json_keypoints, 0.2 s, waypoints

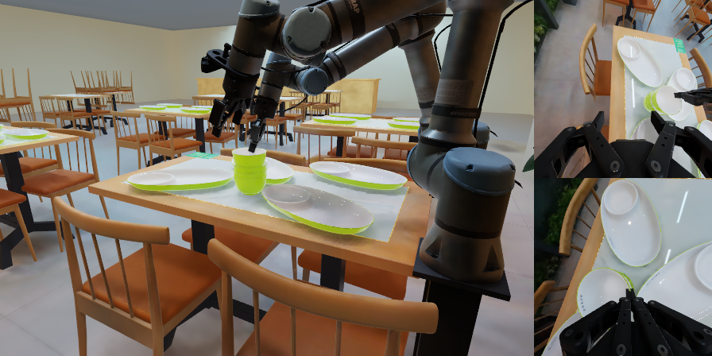R 634 35 139, 22 27 -94, 34 -92 -18, 2. L 563 278 245, 46 -19 -87, 0 -98 21, 87. Camera 66 962 382, 46 -83 -31, -88 -48 0
{"right": {"points": [607.4, 3.5, 251.4, 629.7, 45.7, 140.7, 637.3, 25.0, 136.6]}, "left": {"points": [507.7, 300.6, 348.9, 563.4, 225.8, 256.2, 563.3, 330.8, 233.7]}}

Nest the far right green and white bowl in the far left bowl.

{"right": {"points": [606.5, 2.9, 244.6, 628.7, 43.8, 133.5, 635.5, 25.3, 129.9]}, "left": {"points": [507.9, 300.7, 348.7, 563.5, 225.8, 256.0, 563.5, 331.0, 233.4]}}
